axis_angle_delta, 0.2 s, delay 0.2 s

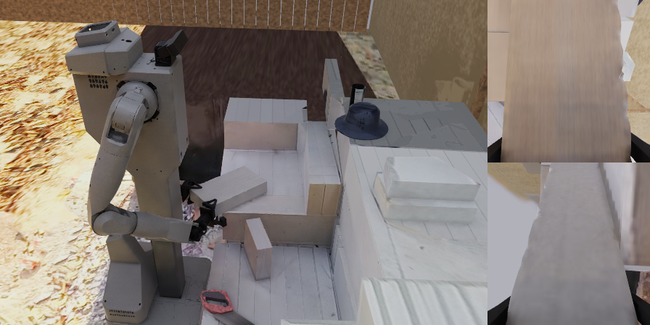R 253 60 238, 33 94 -2, 5 -4 -100, 73. L 153 165 229, 98 -20 4, -3 3 100, 73. Camera 580 -1529 1608, -10 82 -56, 99 12 0

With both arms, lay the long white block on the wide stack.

right position: -1.7 0.7 -1.7; rotation: -0.42 0.91 -0.03 2.7; gripper: 3.2
left position: -1.1 1.2 -1.0; rotation: 0.21 0.68 0.70 2.5; gripper: 3.2
